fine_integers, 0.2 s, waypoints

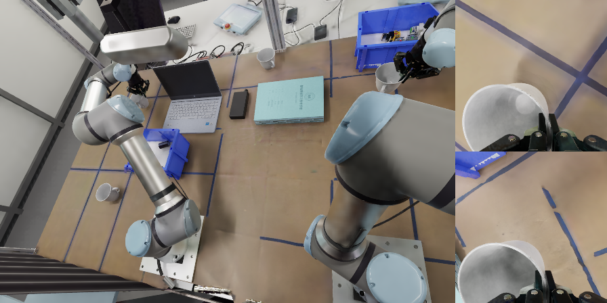R 608 -463 178, 9 20 -97, -44 -87 -22, 6. L 746 731 82, -11 19 -97, 48 -85 -22, 6. Camera 4 -215 927, 39 37 -84, 15 -93 -34
60827,-46322,17774,-28394,6837,-625,628,74552,73136,8237,-28258,-7434,846,632

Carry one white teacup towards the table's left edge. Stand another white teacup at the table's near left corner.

60622,-45720,20480,-28408,6833,-707,0,74647,73134,9436,-28250,-7431,780,17
